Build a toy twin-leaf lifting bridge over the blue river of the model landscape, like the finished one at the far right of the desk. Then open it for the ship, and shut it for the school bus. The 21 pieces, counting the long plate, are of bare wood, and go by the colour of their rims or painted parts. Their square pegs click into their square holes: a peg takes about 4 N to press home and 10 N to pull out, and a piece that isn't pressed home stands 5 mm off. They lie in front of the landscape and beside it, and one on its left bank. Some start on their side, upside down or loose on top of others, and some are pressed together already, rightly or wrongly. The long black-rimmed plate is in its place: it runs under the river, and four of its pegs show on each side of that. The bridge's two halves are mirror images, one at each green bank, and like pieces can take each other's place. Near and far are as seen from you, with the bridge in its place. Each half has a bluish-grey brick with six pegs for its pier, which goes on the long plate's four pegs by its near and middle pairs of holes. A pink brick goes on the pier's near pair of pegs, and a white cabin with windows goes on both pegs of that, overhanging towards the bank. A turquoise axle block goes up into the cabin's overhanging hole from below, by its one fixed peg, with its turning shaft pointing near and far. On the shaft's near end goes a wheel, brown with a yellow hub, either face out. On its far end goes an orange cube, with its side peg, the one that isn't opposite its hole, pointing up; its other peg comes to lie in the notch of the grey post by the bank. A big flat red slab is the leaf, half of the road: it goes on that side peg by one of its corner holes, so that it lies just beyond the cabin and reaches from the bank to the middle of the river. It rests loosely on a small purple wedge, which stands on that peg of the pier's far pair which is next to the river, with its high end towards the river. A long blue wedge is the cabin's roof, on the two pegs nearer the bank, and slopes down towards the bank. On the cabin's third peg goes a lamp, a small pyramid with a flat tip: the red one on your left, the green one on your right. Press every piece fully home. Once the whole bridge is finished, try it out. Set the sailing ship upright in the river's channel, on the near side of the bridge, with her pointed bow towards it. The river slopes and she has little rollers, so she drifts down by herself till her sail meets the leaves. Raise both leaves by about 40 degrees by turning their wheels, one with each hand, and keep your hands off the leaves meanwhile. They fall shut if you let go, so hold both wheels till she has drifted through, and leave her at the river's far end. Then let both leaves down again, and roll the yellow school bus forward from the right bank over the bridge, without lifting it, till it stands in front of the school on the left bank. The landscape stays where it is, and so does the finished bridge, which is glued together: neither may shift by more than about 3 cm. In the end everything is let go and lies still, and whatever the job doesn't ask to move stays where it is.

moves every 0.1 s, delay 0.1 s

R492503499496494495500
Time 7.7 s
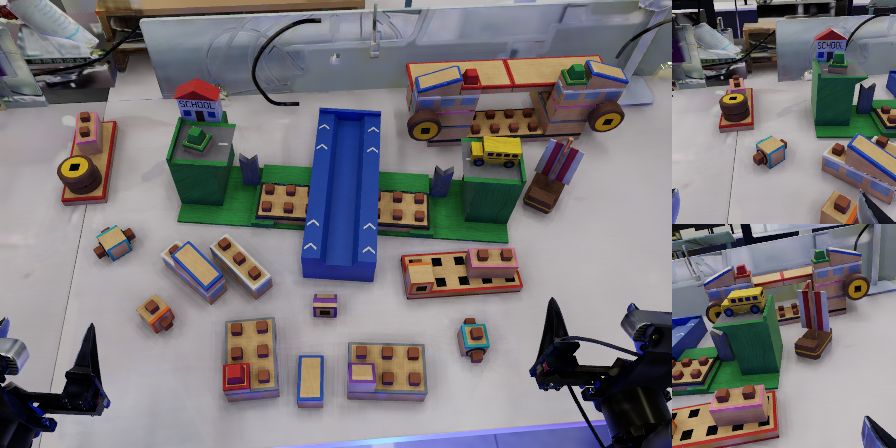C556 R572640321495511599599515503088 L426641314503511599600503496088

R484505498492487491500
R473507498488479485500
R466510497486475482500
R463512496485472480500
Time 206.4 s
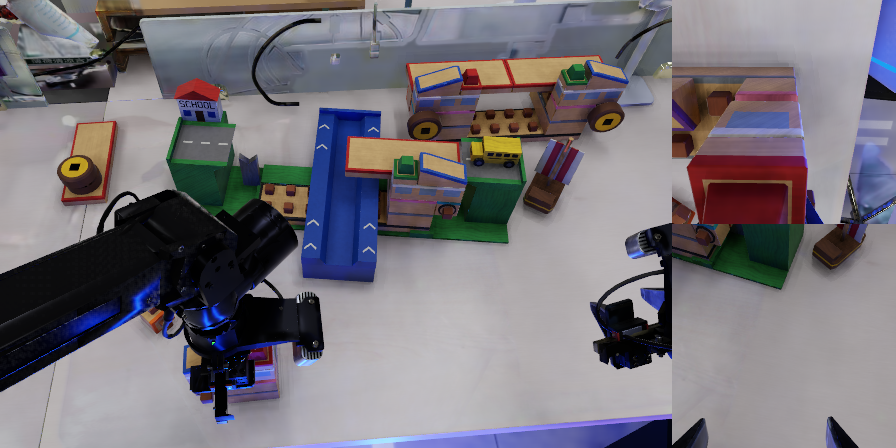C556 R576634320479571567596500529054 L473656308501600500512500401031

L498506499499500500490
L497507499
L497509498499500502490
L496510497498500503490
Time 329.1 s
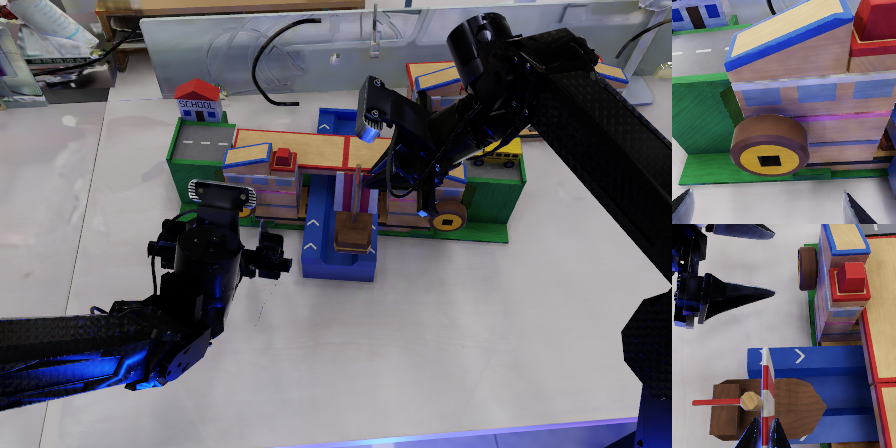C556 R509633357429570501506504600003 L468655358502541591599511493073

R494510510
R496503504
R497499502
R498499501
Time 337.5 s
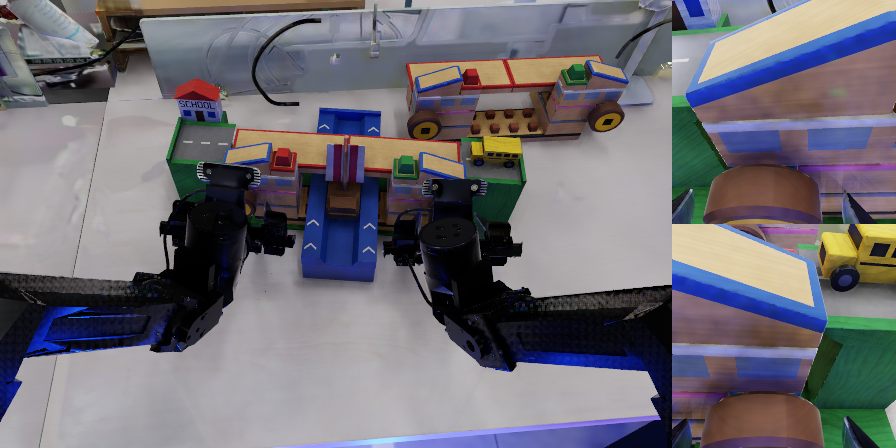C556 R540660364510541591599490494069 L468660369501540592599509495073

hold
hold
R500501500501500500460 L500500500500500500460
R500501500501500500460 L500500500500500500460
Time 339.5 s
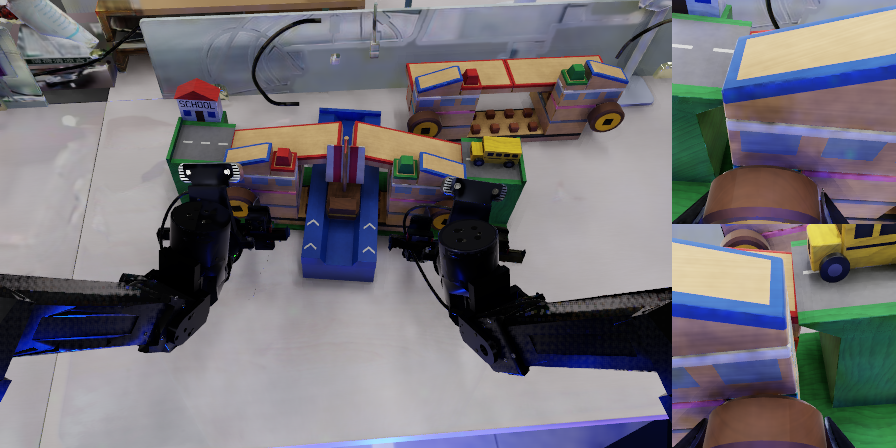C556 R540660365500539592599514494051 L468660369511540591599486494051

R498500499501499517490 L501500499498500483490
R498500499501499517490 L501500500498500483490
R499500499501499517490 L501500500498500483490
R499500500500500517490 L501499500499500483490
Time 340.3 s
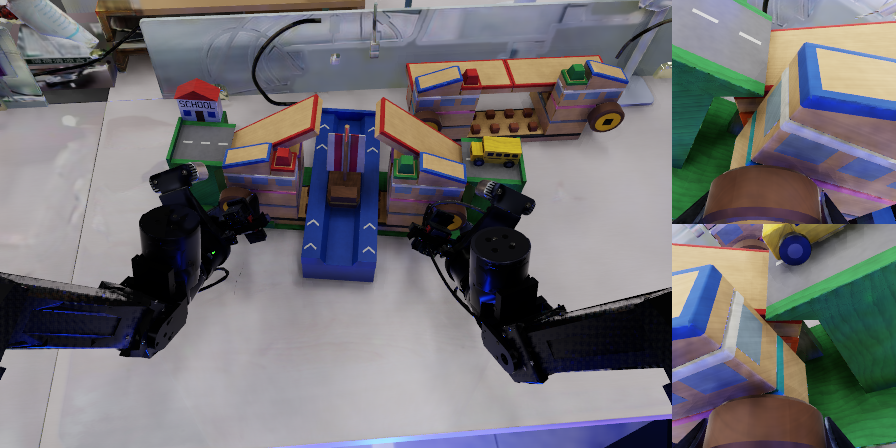C556 R540660365484534593585552496051 L469660369526534590586449495051

R499500500500500506490 L501499500499500493490
L501500500500500497490
hold
hold
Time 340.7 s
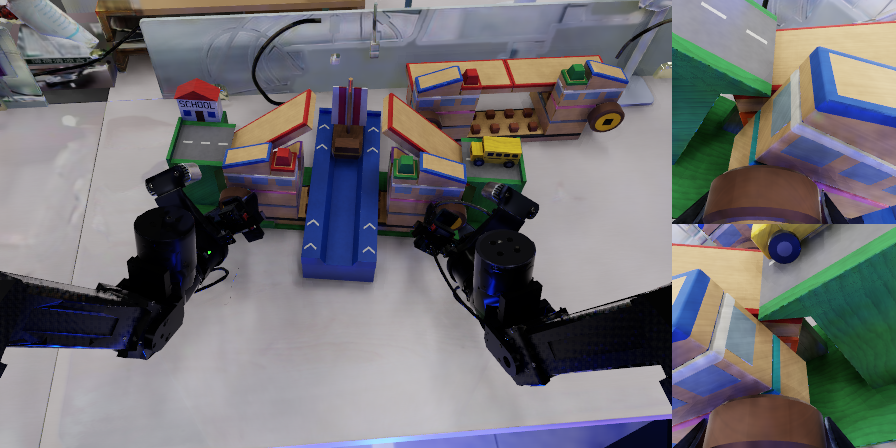C556 R540660365482532593582557496051 L469660369529533590582443495051

hold
hold
R500500500499500496490 L500500500500500503490
R500501500499500492490 L500500500501500508490
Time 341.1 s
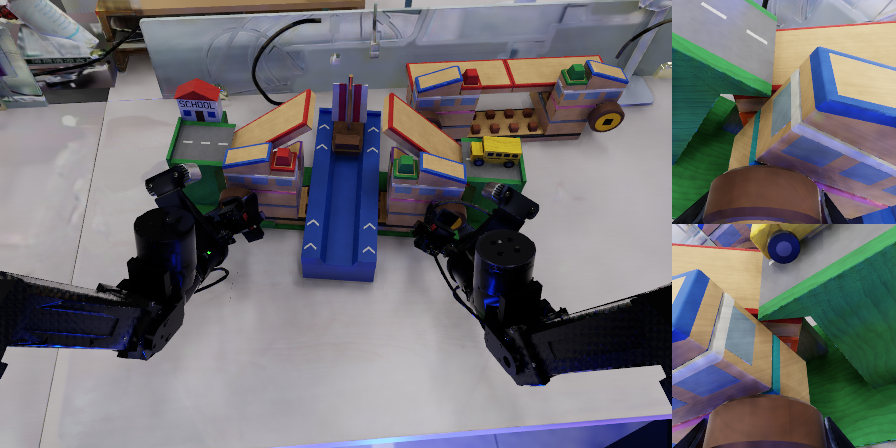C556 R540660365482532593582558495051 L469660369529533590582443495051

R499501499499500487490 L500500500501499513490
R500501499498500483490 L500501500501499518490
R500501500498500481490 L499501500501500519490
R500501499498499480490 L499500500501500520490
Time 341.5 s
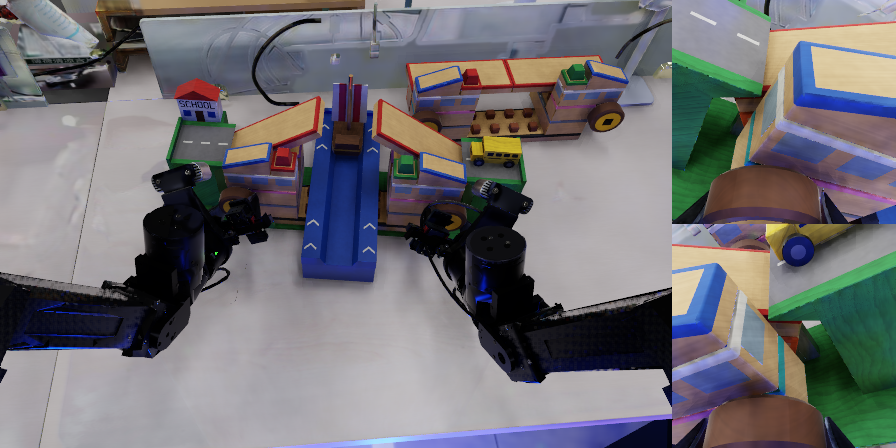C556 R540660365488536593589544495051 L468660369523536591590456495051

R500501499498499480490 L499500500501500520490
R501501499497500480490 L499501500501500520490
R500501499497500480490 L499501500501500520490
R500501499497500480490 L499500500501500520490
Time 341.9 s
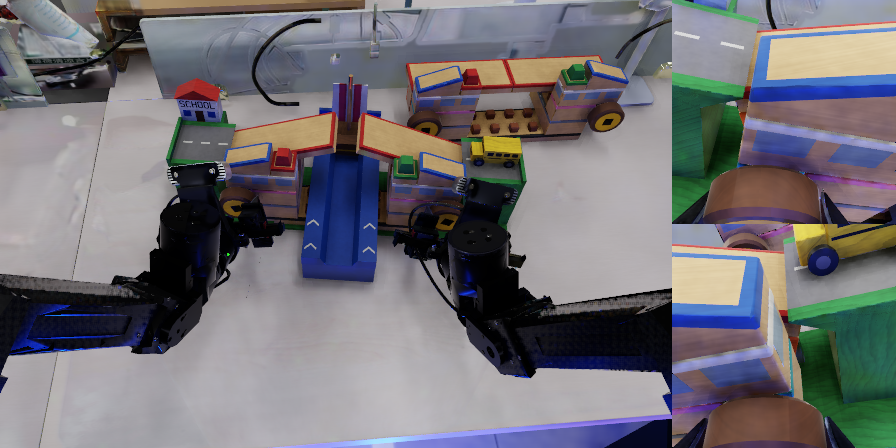C556 R540660365498539592598519494051 L468660369513539591598481494051

R500501499498500481490 L499500500501500519490
R501501499498500481490 L499500500502500519490
R501501499499499484490 L499500500502500516490
R500501499499499487490 L499500500501500513490
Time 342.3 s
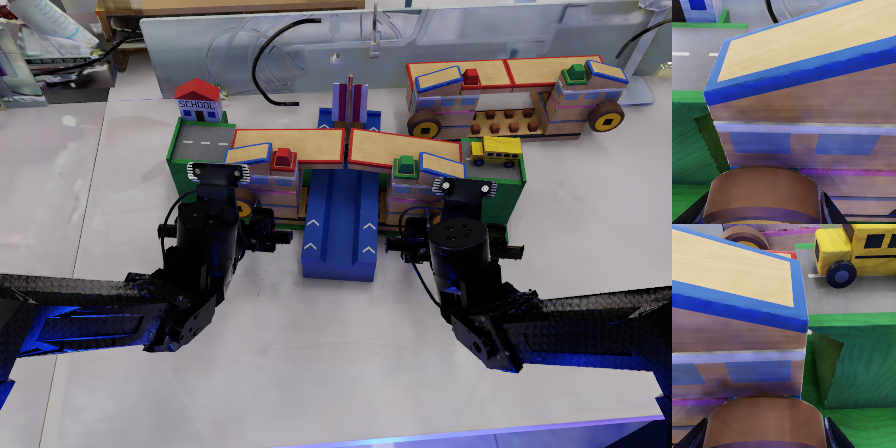C556 R540660365506540591600497494051 L468660369504540592600503494051

R500501499499500492490 L500500500500499507490
R500501499499500496490 L500500500500499504490
hold
hold
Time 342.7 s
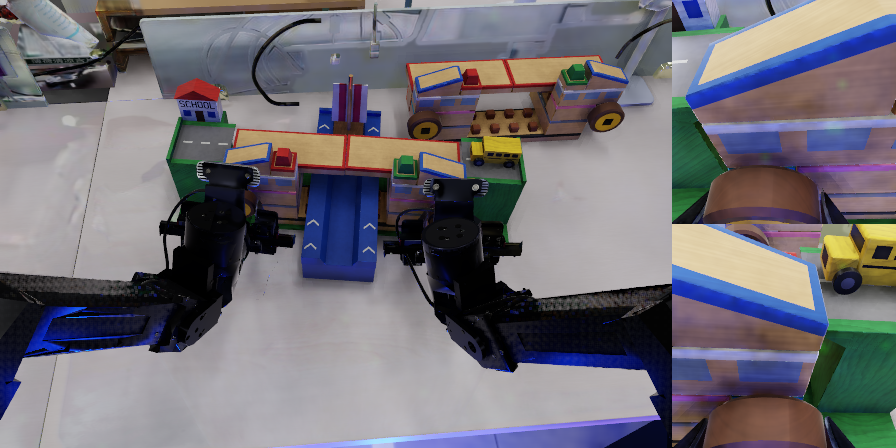C556 R540660365508540591599491495051 L468660369502540592599509494051

hold
R500500500500500499519 L500500500500500500519
R500499500500500500519 L500500499500500500519
R500499500500500500515 L500500500500500500516
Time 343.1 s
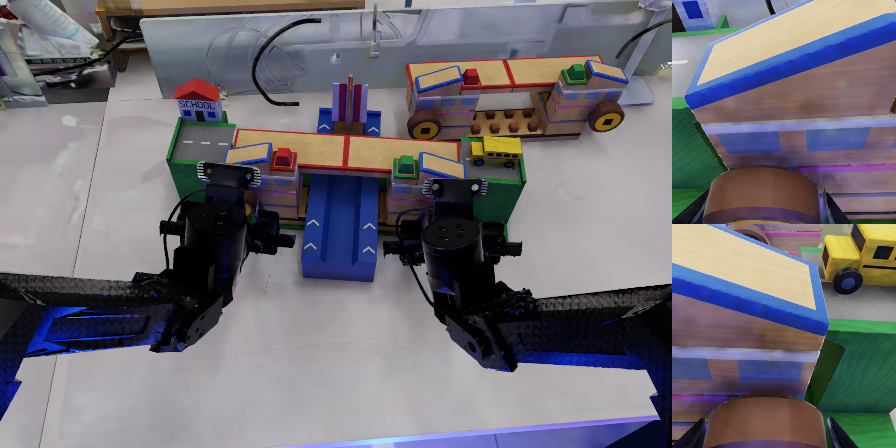C556 R540660365509540591599491495060 L468660369502540592599509494060

hold
R500497501
R500497501
R500498501
R500497501
R500498501
hold
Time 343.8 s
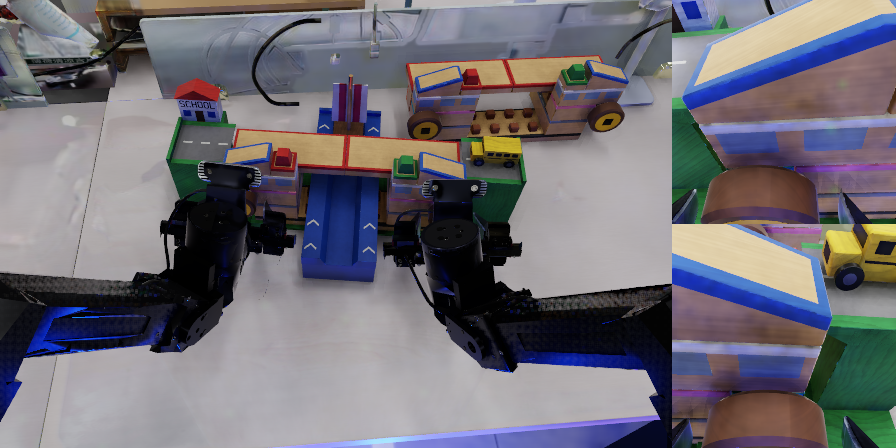C556 R540660364509540591599490495069 L468660369502540592599509494069

hold
hold
hold
R499493488 L498494485
R497487475500498499500 L496488470499501499500
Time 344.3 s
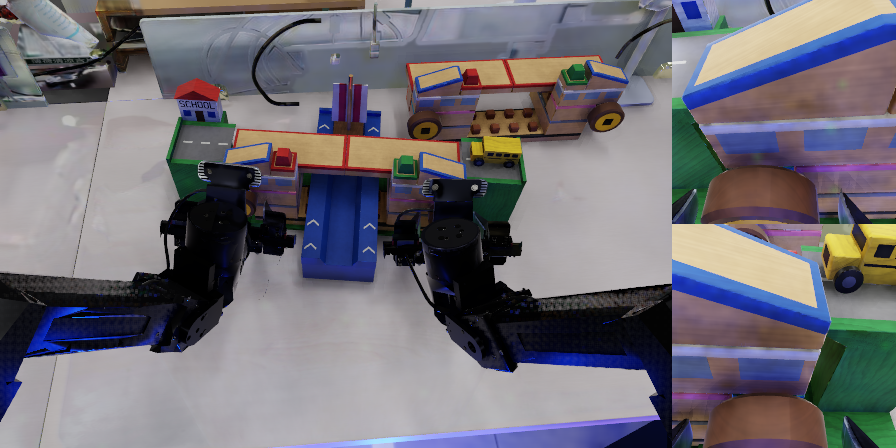C556 R540660364508540591599491495069 L468660368502540592599510494070

R500479479498490490500 L483481461496502499500
R504476489497483482500 L470480458493502499500
R506476501495475473500 L460482458490503499500
R506480507494470468500 L456485457488505500500
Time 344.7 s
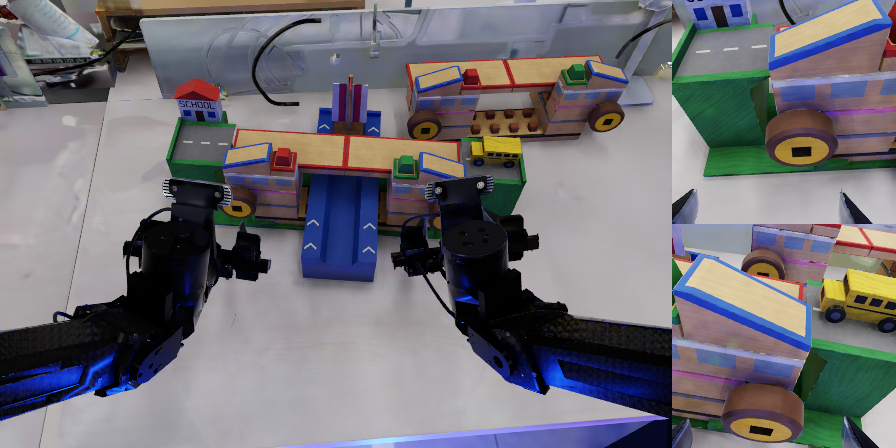C556 R541649359499539592597478510069 L460652353504544590599508491070

R505482510493466465500 L455487456487506500500
R505483510493465465500 L456488455486506501500
R505485509493464464500 L457489454486507501500
R504488508493463464500 L457490454485507501500
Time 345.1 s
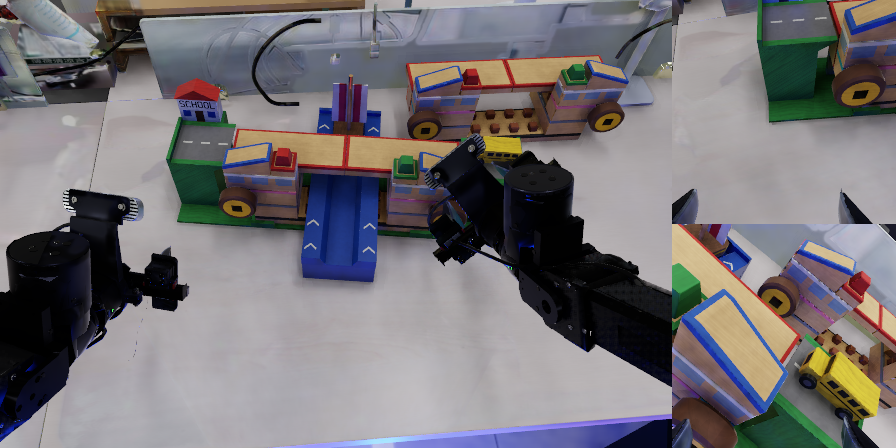C556 R544640364482548586569444546069 L441643337508555583599505487070

R504491507493462464500 L461489456486508500500
R505494507492463464500 L464488457487508499500
R506497506492463464500 L473491464489508499500
R507498505492462464500 L481493471491508499500
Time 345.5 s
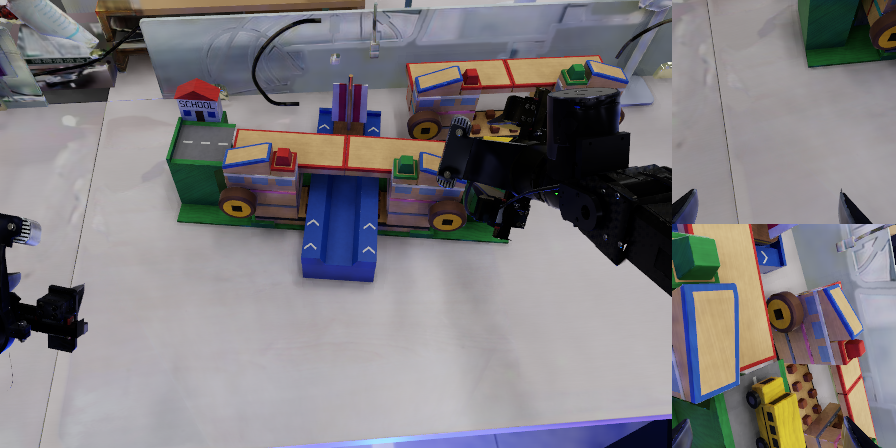C556 R547633370471562572513427568069 L424636322511566574599502483070

R507500504491462464500 L494498483494506499500
R508502504491462464500 L502500492497504499500
R509504504491462464500 L505501497499503499500
R511505504491462463500 L504500499
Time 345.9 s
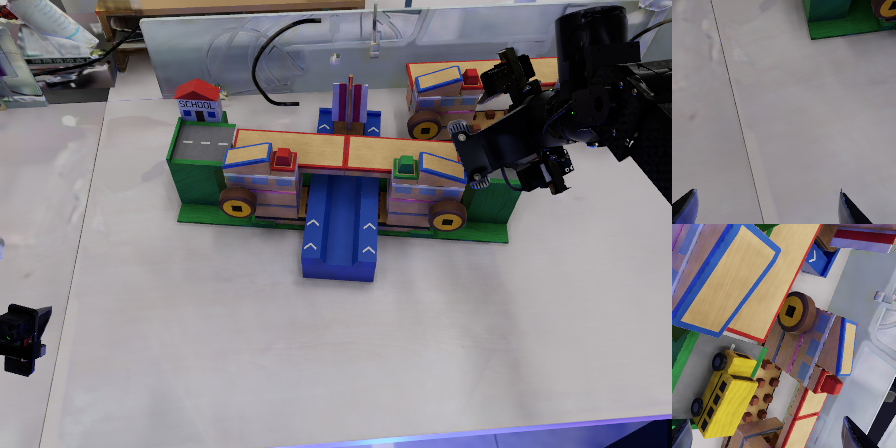C556 R550629376475581553444443560069 L420635316514571569598501479070

R512507503491463463500 L504499499
R512508503491463463500 L504500499
R511513503491465466500 L503500499
R511516503491468468500
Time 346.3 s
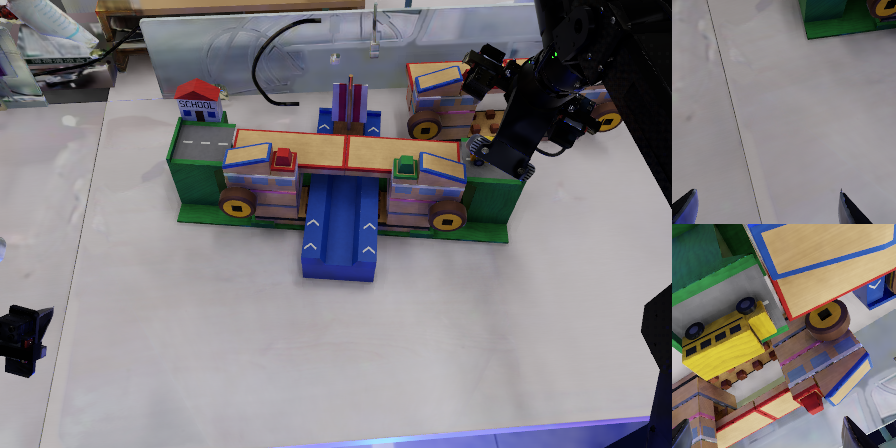C556 R554630381493591541406481527069 L420635316515571569598501478070

R508521503493478478500
R506525503495487486500
R504516502497494494500
R502508500498497497500
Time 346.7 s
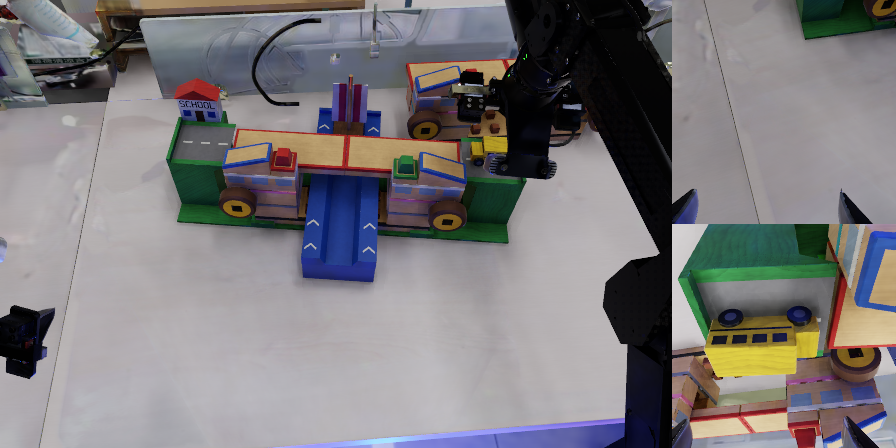C556 R556636383503593537400500508069 L421635316516571569597500477070

R501504498
R501503497
R501503497
R501503497
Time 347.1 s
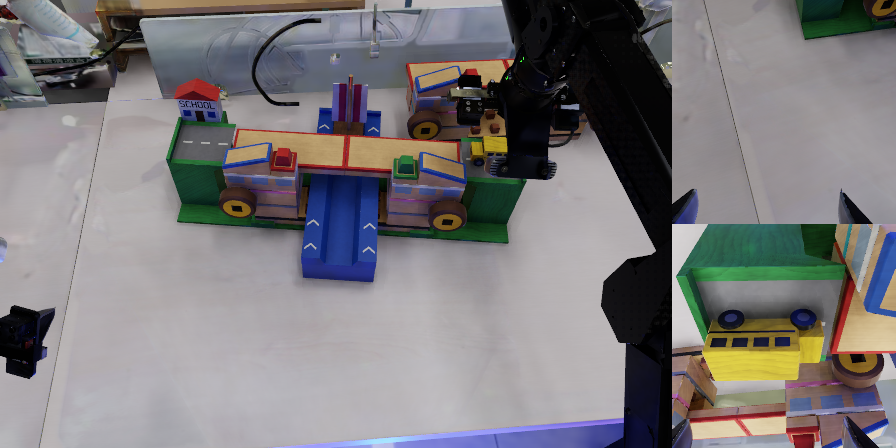C556 R556636384504593537400502506069 L421635316516571569597500477070

R501503497
R501502498
R500502499
hold
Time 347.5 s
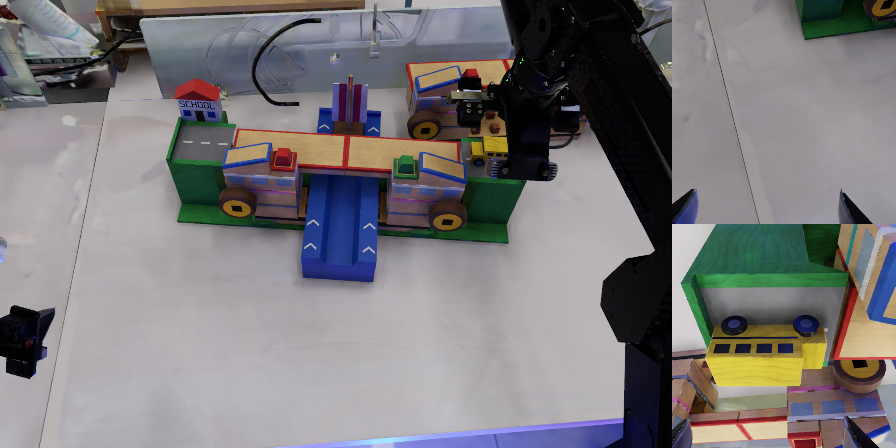C556 R556637383504593536400502506069 L421635316516570569597500477070

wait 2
R500511501
R500521502
R500521503
R500513505
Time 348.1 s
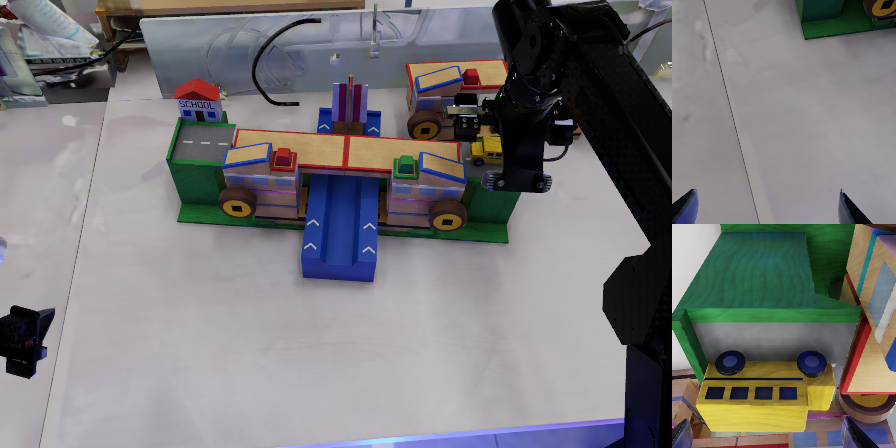C556 R556644382505594533400503506069 L421635316516570569597500477070

R500503505503500500500
R500498503
R500496502
R500496501
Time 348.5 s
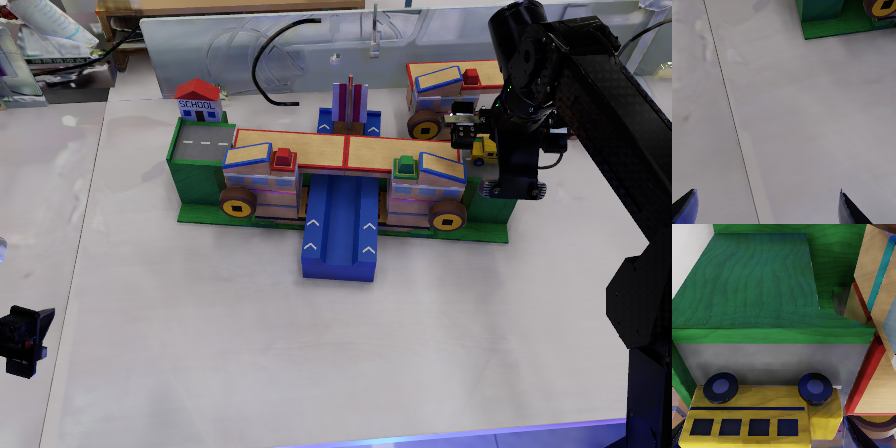C556 R556647383505594535400503506069 L421635316516570569597500477070

R500496501
R500496501
R500497501
R500497501
R500498500
hold
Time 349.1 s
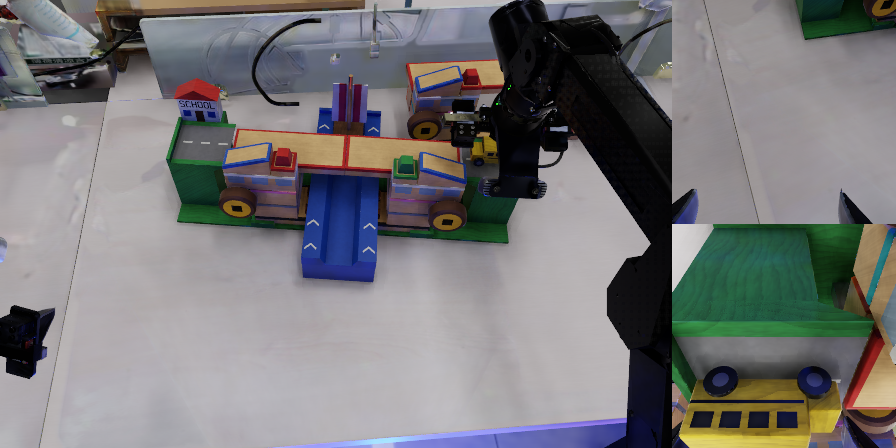C556 R556647384505593535400503506069 L421635316516570569597500477070

hold
hold
hold
R493501500
R487500501
